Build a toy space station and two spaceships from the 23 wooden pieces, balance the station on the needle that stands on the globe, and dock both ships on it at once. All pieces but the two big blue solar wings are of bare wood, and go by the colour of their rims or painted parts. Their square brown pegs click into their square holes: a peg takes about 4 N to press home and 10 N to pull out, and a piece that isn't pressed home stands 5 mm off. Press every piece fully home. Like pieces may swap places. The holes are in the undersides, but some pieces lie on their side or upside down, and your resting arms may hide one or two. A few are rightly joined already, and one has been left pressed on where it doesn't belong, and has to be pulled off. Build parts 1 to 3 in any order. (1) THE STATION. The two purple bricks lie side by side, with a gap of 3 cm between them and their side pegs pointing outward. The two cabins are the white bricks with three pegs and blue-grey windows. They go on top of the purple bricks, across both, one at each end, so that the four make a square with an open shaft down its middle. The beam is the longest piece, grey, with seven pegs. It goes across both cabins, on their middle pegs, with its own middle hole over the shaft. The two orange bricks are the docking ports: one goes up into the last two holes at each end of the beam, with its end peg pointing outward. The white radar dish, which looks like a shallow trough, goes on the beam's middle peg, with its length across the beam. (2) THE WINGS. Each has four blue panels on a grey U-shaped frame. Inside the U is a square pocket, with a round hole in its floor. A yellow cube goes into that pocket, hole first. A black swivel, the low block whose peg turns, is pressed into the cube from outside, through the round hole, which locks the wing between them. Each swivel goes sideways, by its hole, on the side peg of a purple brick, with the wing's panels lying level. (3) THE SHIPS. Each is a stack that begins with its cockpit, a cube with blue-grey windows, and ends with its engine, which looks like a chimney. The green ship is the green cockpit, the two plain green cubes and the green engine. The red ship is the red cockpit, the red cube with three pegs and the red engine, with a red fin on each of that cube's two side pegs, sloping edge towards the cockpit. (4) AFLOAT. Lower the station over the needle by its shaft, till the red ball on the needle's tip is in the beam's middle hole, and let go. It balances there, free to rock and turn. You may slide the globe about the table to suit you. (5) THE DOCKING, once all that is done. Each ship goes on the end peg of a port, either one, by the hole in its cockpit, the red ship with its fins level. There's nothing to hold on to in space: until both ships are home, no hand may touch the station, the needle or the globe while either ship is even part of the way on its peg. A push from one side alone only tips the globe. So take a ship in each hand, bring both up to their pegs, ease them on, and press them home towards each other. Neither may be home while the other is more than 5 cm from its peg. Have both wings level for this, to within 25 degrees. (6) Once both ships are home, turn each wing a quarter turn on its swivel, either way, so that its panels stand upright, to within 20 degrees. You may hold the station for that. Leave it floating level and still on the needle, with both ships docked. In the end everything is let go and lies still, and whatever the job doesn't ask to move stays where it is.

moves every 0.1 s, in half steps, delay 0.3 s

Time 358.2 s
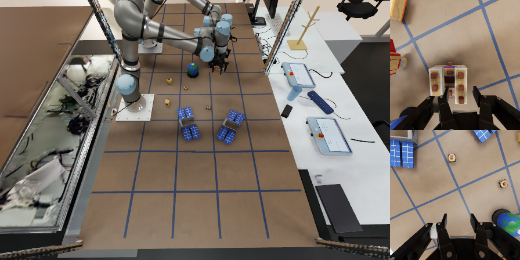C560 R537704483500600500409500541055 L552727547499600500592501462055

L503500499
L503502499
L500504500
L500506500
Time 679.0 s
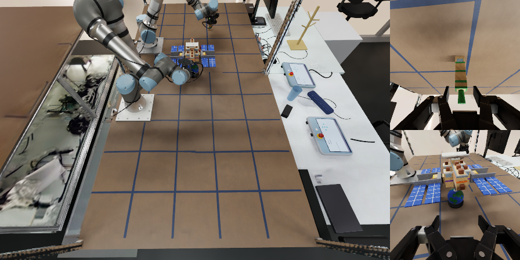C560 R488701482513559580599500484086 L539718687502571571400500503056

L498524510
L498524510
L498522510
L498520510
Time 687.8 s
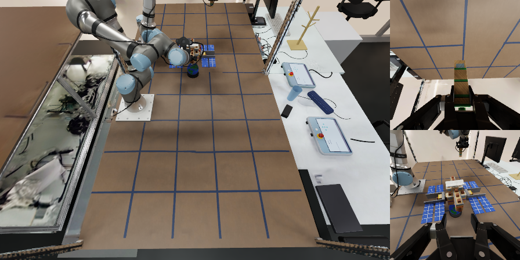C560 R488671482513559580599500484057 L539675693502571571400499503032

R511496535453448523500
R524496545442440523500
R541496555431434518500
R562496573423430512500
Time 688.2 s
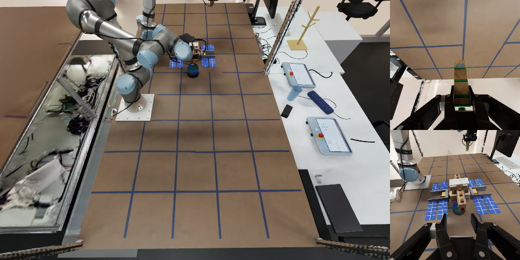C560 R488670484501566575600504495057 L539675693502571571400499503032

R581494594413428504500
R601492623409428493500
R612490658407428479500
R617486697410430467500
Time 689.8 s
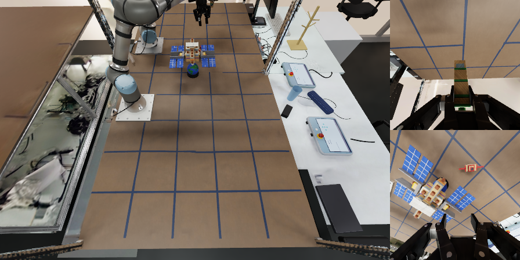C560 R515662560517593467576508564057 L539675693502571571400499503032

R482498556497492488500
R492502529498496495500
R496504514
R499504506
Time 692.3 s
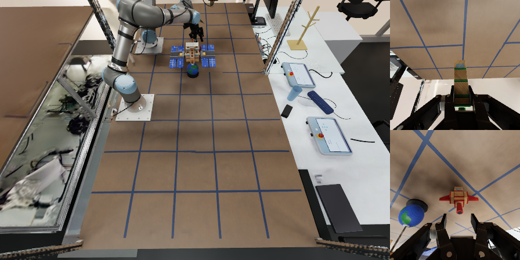C560 R510714582535587465570500571057 L539675693502571571400500503032

hold
hold
hold
R502506501
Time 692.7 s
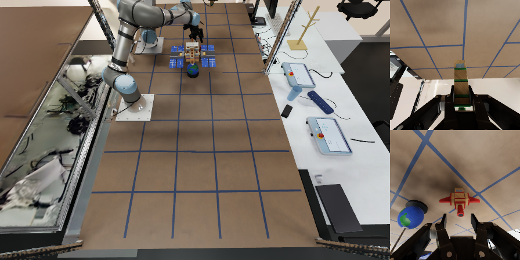C560 R510715581535587465570500571057 L539675693502571571400500503032

R506514502
R506520502
R507524503
R507526503
R508526501
R508520501
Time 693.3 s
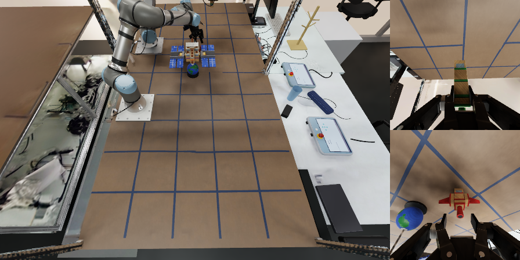C560 R510717582535587465570500571057 L539675693502571571400500503032

R506520501
R505518498
R505516498
R504516495
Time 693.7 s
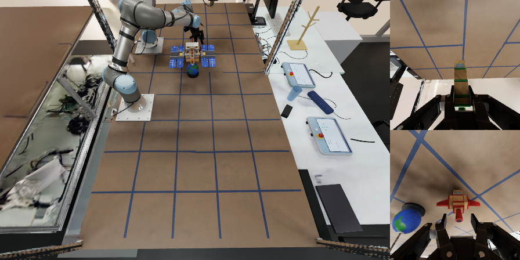C560 R511720582535587465570500571057 L539675693502571571400500503032

R504516495
R504514495
R503514497
R503512497
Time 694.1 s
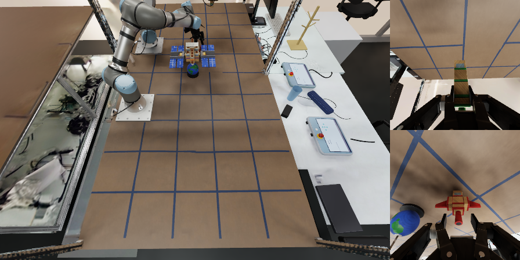C560 R512722582535587465570500571057 L539675693502571571400500503032

R503512497
R503510497
R503510497
R502508496
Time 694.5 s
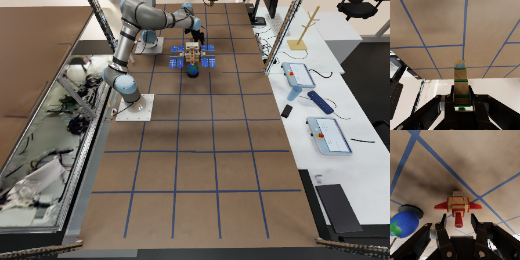C560 R512723581535587465570500571057 L539675693502571571400500503032

R502508496
R501506498
R501506498
R503506499
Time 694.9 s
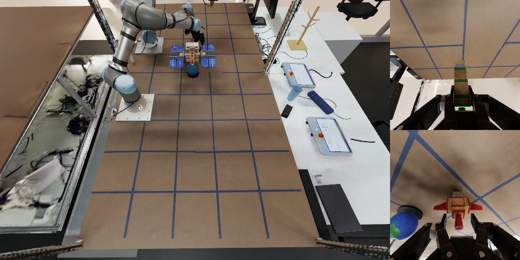C560 R512725581535587465570500571057 L539675693502571571400500503032

R503506499
R503506499
R503508499
R502508496
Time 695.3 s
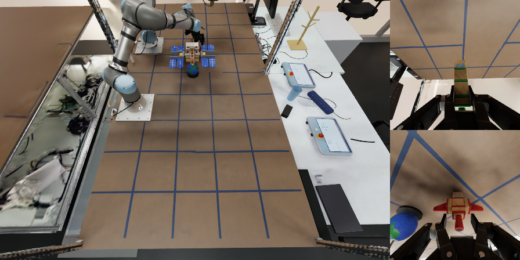C560 R513725581535587465570500571057 L539675693502571571400500503032

R502508496
R501506498
hold
hold
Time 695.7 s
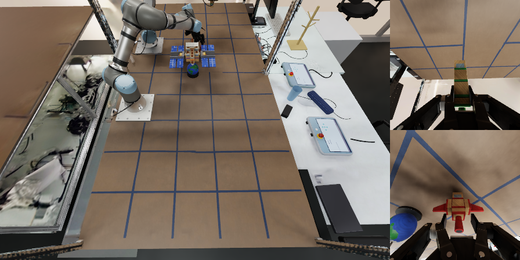C560 R513726580535587465570500571057 L539675693502571571400500503032

hold
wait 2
R500498500500500500460
R500498500500500500460
R500498500500500500460
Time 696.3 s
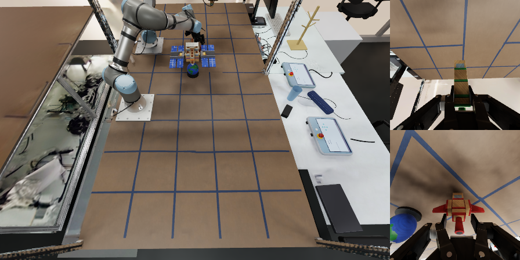C560 R513727580535587465570500571057 L539675693502571571400500503032

hold
R500498500500500500460
R500498500500500500466
R500498500500500500469
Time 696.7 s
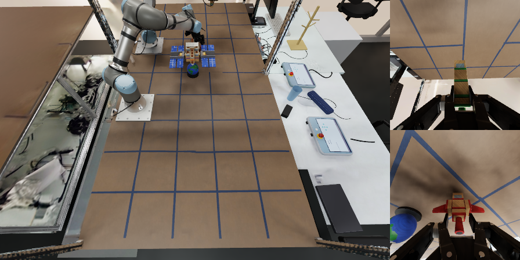C560 R513727580535587465570500571042 L539675693502571571400500503032

R500498500500500500469
R500498500500500500469
hold
hold
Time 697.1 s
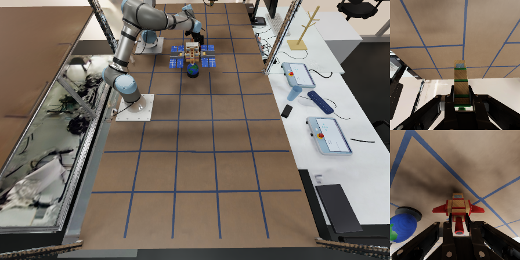C560 R513727580535587465570500571031 L539675693502571571400500503032

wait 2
R502456501
R502412501
R500372500
R500344500
R500332500
R498326499
R498322499
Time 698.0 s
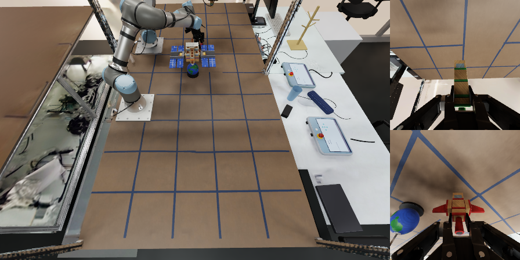C560 R513719580535587465570500571031 L539675693502571571400500503032

R498320499
R498320499
R498320499
R498320499
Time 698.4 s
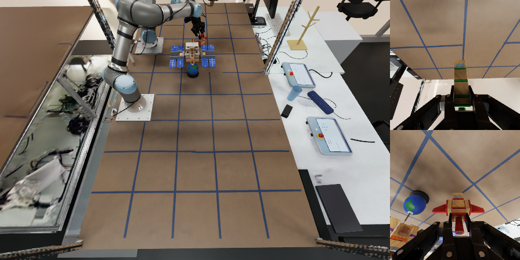C560 R513698580535587465570500571031 L539675693502571571400500503032

R498320499
R498362499
R496406498
R496450498
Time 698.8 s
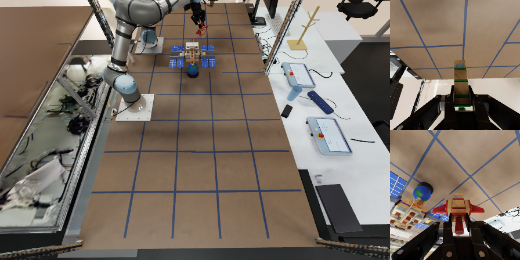C560 R513676580535587465570500571031 L539675693502571571400500503032

R497480501
R499496502
hold
R499504502
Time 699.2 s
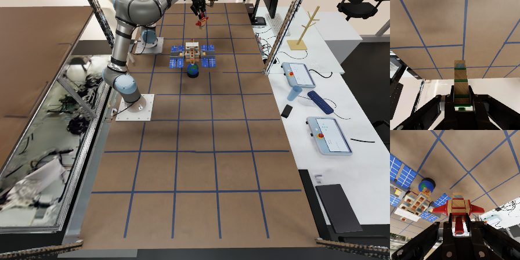C560 R513662580536587465570500571031 L539675693502571571400500503032

R499506502
R500504500
hold
hold
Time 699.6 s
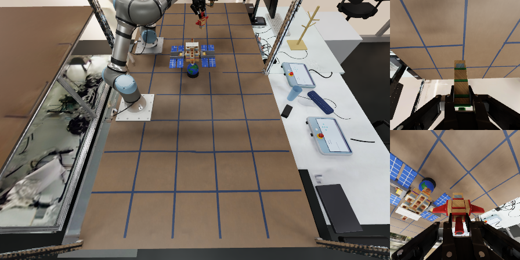C560 R513661580535587465570500571031 L539675693502571571400500503032

hold
R503496488504502502490
R508484458509508508490
R512466412522516519490
R512442361536524527490
R507422320551530533490
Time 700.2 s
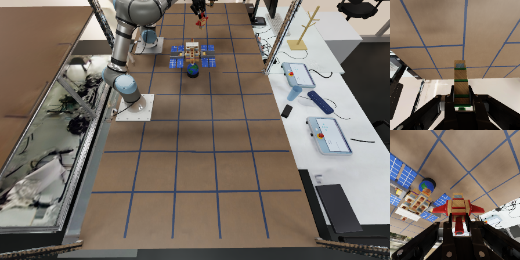C560 R513662580535587465570500571031 L539675693502571571400500503032

R492406294565536537490
R473394286576538535490
R454390295582536531490
R441390315584534523490
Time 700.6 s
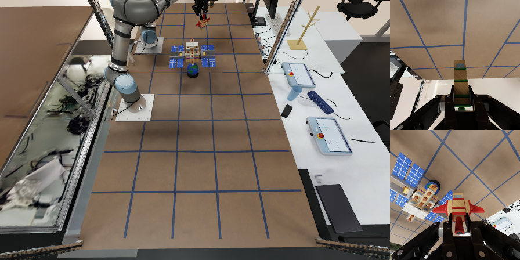C560 R515657565523594474577499564031 L539675693502571571400500503032

R434398345578530516490
R437412379568524508490
R448432414551518503490
R464454447535512500490
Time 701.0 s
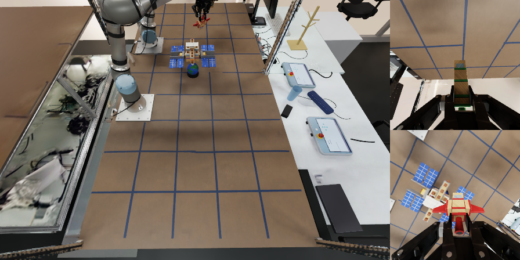C560 R511645540507600504586492550031 L539675693502571571400500503032

R478470471520508500490
R489482484511504500490
R494490493
R497492497
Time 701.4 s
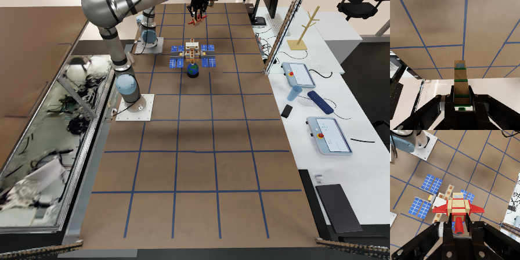C560 R504637528505596526590484540031 L539675693502571571400500503032

R497494497
R496496498
hold
hold
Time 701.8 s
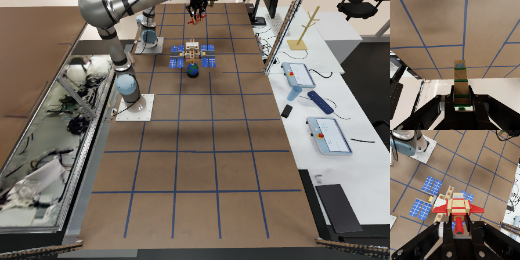C560 R504636527505595529591483538031 L539675693502571571400500503032

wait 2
R500506489499500502490
R498518460502500510490
R493534416508502521490
R483548373520504535490
R472556335531508544490
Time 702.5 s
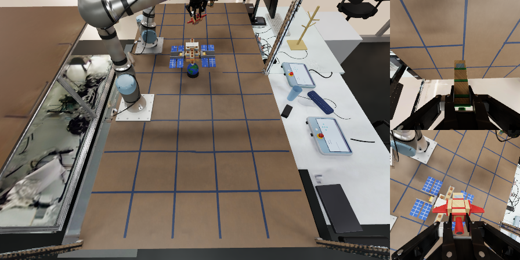C560 R503635527505595529591483538031 L539675693502571571400500503032

R459556314546514549490
R450544308562522547490
R450528315574532541490
R458510331581540529490
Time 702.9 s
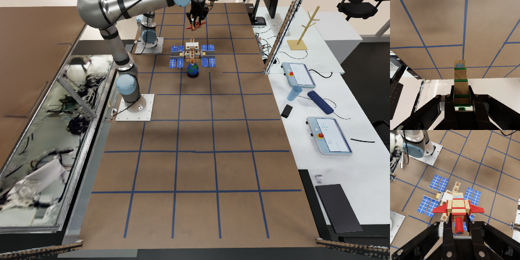C560 R501641513494593535593493536031 L539675693502571571400500503032

R470494349582548518490
R483482368577552508490
R495478391565550500490
R502480420550540496490
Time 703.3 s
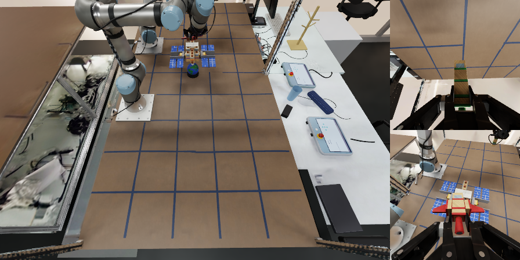C560 R495645490483577561597502525031 L539675693502571571400500503032

R503484447532528497490
R505490469519516497490
R503494484510508498490
R501498492
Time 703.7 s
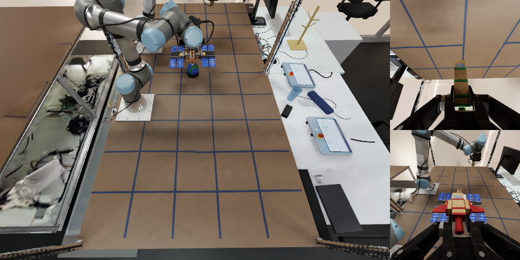C560 R494643477496557582600500505031 L539675693502571571400500503032

R502500496
hold
hold
hold
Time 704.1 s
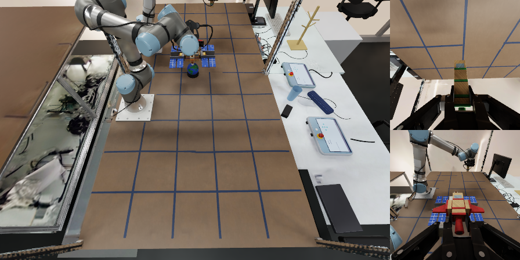C560 R494642474500552586600498500031 L539675693502571571400500503032

R503514497
R509552493
R518606488
R522664485
R518712488
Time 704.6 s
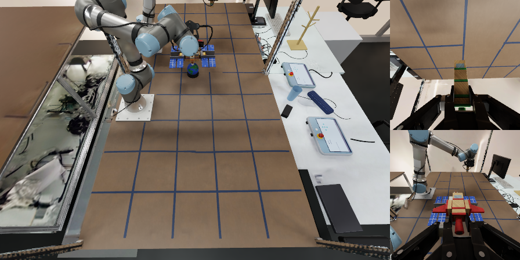C560 R494643474501551586600498500031 L539675693502571571400500503032

R506740496
R493742506
R481718514
R478670515
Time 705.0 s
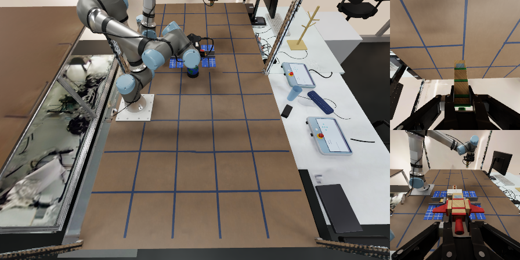C560 R496660472501551586600498500031 L539675693502571571400500503032

R481614514
R487568510
R493536506
R497518503
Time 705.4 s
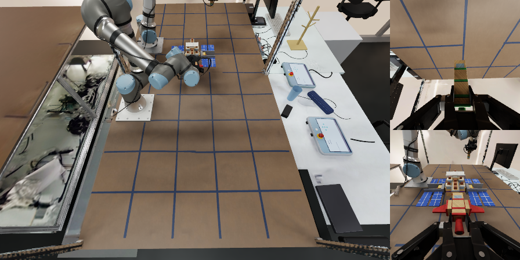C560 R495686473501551586600498500031 L539675693502571571400500503032

R499508502
hold
hold
hold
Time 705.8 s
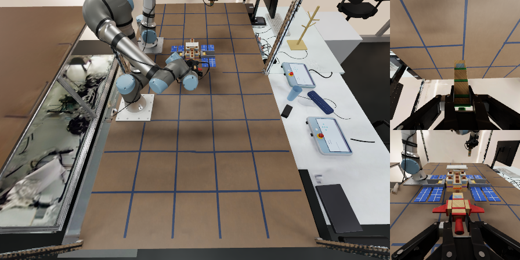C560 R494692474501551586600498500031 L539675693502571571400500503032

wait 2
L499504497498500499490
L496516485491502500490
L489534465482504501490
L480556441471508502490
L470576413458510506490
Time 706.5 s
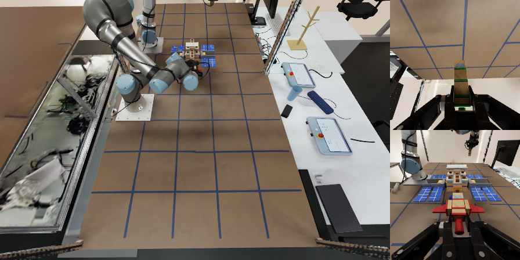C560 R494692474501551586600498500031 L539675693502571570400500503032

L458594381447512507490
L445606352435514509490
L431612322424514508490
L417610294415512509490
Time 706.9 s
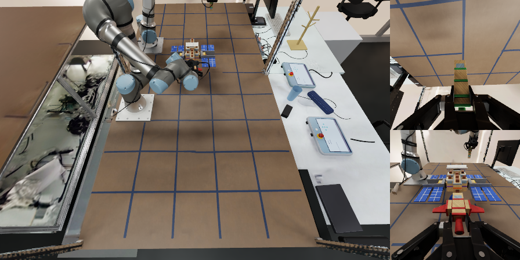C560 R494692474501551586600498500031 L537681686503578562400499506032

L404602269409510508490
L423574316430506506490
L415562304425504507490
L408548290422500508490
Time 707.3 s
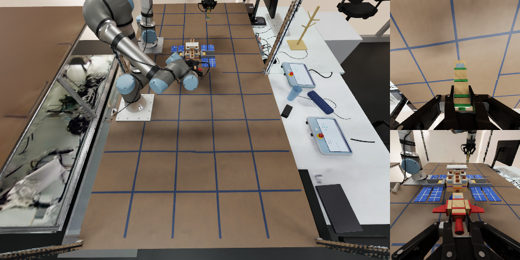C560 R494692474501551586600498500031 L530694666503593536401498512032

L398536268414498508490
L418522314431498507490
L414508306428494506490
L415494304425492507490
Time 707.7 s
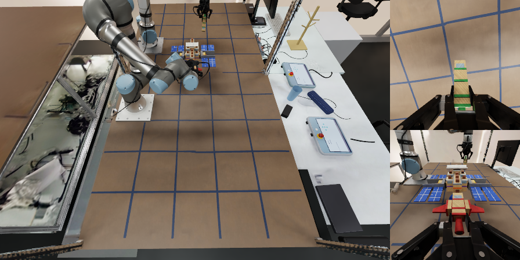C560 R494692474501551586600498500031 L519703641500600504401500515032

L413480294421488507490
L415468295421486507490
L422458309423484506490
L434452332430484506490
